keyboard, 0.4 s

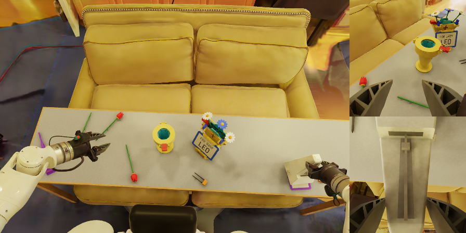R 586 1051 331, -8 71 70, -99 -1 -10, 48. L -298 983 397, 65 58 49, 60 0 -80, 43. Camera 1450, -1 89 46, 100 1 0

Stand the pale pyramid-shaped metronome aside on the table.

R> a6 r4 w116 e9 j7 x43
